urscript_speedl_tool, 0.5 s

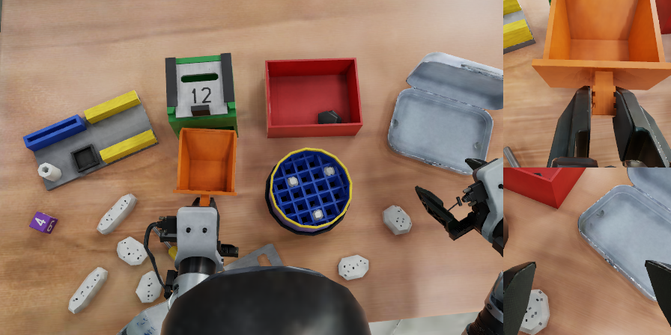R 280 598 139, -38 60 71, 89 2 46, 82. L -70 640 108, 2 49 87, 100 3 -4, 15. Camera 689, 0 97 25, 100 0 0

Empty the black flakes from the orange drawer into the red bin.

speedl(in_tool([0.000, 0.000, 0.000, 0.00, 0.00, 0.00]), a=5) # right
rq_move(0) # right
speedl(in_tool([0.001, 0.006, 0.011, 0.08, -0.17, -0.12]), a=5) # left
rq_move(255) # left
